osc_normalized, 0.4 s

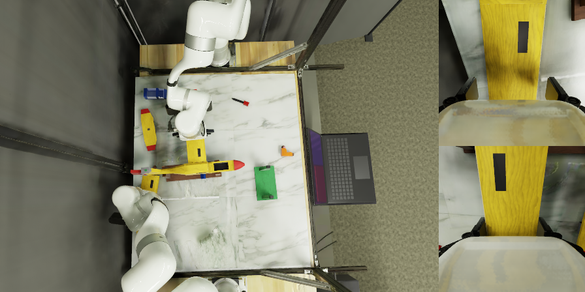R 108 -118 118, -1 -6 -100, 100 7 -1, 76. L 334 130 29, 0 1 -100, -99 16 0, 88. Camera 16 134 1284, -1 -17 -98, -100 3 0

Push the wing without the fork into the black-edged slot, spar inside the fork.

[0.000, 0.000, 0.000, 0.000, 0.000, 0.000, 0.21, 0.002, -0.002, -0.022, 0.000, 0.000, 0.000, -0.99]
